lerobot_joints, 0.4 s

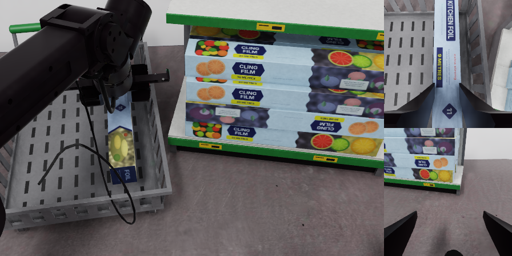R joints -3 5 0 -9 -2 0, 240 -314 111, 97 -4 -26, -4 -100 -1, 92. L joints -26 135 130 -55 -17 -25, 536 98 124, 54 4 -84, 7 -100 -1, 32. Camera -48 18 617, 71 -6 -70, -8 -100 0
{"right_j1.pos": -3.3, "right_j2.pos": 5.3, "right_j3.pos": 0.4, "right_j4.pos": -8.9, "right_j5.pos": -1.5, "right_j6.pos": 0.2, "right_grip.pos": 100, "left_j1.pos": -26.4, "left_j2.pos": 134.7, "left_j3.pos": 130.1, "left_j4.pos": -55.2, "left_j5.pos": -17.2, "left_j6.pos": -25.0, "left_grip.pos": 35}

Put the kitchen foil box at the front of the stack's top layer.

{"right_j1.pos": -3.3, "right_j2.pos": 5.3, "right_j3.pos": 0.4, "right_j4.pos": -8.9, "right_j5.pos": -1.5, "right_j6.pos": 0.2, "right_grip.pos": 100, "left_j1.pos": -26.6, "left_j2.pos": 135.8, "left_j3.pos": 140.8, "left_j4.pos": -64.9, "left_j5.pos": -17.3, "left_j6.pos": -25.2, "left_grip.pos": 0}
